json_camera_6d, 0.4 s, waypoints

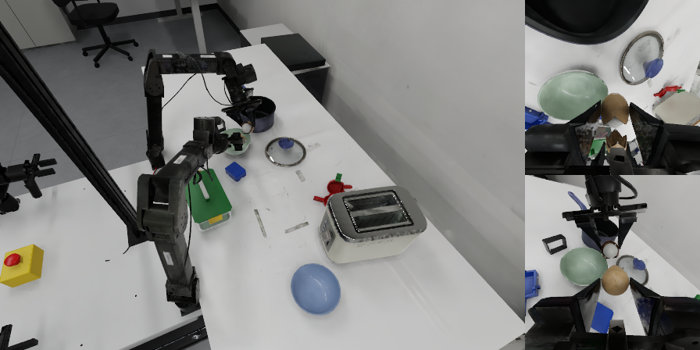R -93 -124 944, 48 -24 84, 87 2 -50, 48. L -58 -196 1029, 30 85 44, 88 -7 -47, 48. Camera 798, 0 -63 -78
{"right": {"position": [-0.093, -0.124, 0.944], "rotation": [-0.103, -0.972, -0.212, 0.869, 0.016, -0.495], "gripper": 0.048}, "left": {"position": [-0.058, -0.196, 1.029], "rotation": [0.362, -0.527, 0.769, 0.882, -0.071, -0.465], "gripper": 0.048}}

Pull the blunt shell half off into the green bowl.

{"right": {"position": [-0.098, -0.138, 0.975], "rotation": [-0.076, -0.990, -0.117, 0.913, -0.022, -0.407], "gripper": 0.004}, "left": {"position": [-0.058, -0.259, 1.055], "rotation": [0.274, -0.653, 0.706, 0.872, -0.141, -0.469], "gripper": 0.005}}
